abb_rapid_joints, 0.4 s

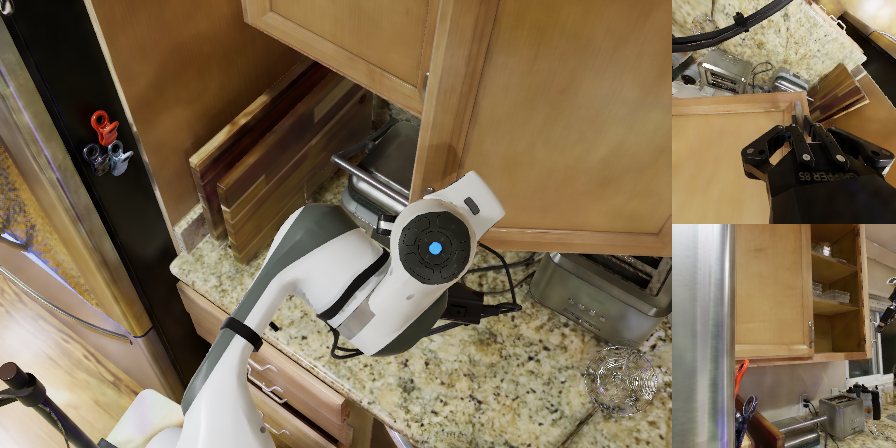R joints 3 -47 -19 -129 5 114 -34, 405 -106 605, 55 19 -81, -33 95 0, 15. Camera -134 -256 1480, 47 25 -85, 48 -88 0
MoveAbsJ [3.2,-47.4,-18.9,-129.1,5.0,114.3,-34.1], vmax, fine, tool0;
g_MoveTo 15.3;

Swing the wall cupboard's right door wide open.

MoveAbsJ [3.1,-52.9,-26.8,-127.2,3.4,103.9,-46.0], vmax, fine, tool0;
g_MoveTo 0.0;
